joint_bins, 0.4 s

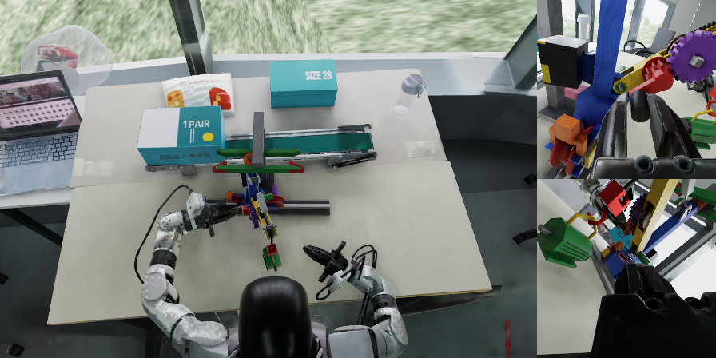R joints -16 -35 14 32 -11 -79 12, 249 -86 91, 47 86 20, 48 -44 76, 0. L joints -57 55 -55 43 -80 -9 -73, 349 104 130, 26 -96 -3, -95 -26 19, 15. Camera -30 8 1063, 45 0 -90, -3 -100 -2

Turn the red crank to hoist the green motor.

128 128 128 128 128 128 128 0 128 128 128 129 128 128 128 0
